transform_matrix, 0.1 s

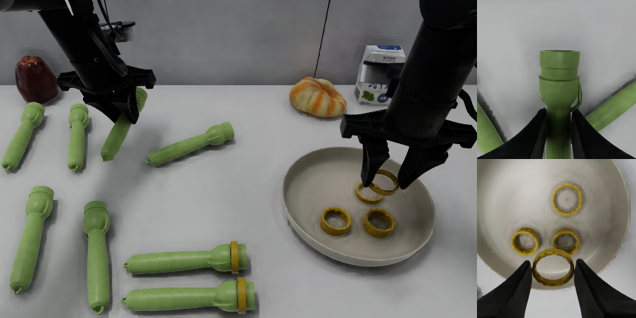R 337 -196 98, -2 6 -100, -5 -100 -6, 38. L 496 164 68, 16 -17 -97, -16 -98 15, 19. Camera 10 -10 429, 73 -1 -68, 0 -100 1
right matrix: 0.999 -0.046 -0.018 0.337 -0.044 -0.997 0.061 -0.196 -0.021 -0.060 -0.998 0.098; gripper: 0.038
left matrix: 0.974 -0.163 0.158 0.496 -0.136 -0.975 -0.174 0.164 0.182 0.148 -0.972 0.068; gripper: 0.019

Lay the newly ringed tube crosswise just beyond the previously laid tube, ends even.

right matrix: 0.999 -0.039 -0.018 0.344 -0.035 -0.977 0.208 -0.171 -0.026 -0.207 -0.978 0.117; gripper: 0.024
left matrix: 0.904 -0.366 0.223 0.486 -0.299 -0.911 -0.283 0.147 0.307 0.189 -0.933 0.085; gripper: 0.006
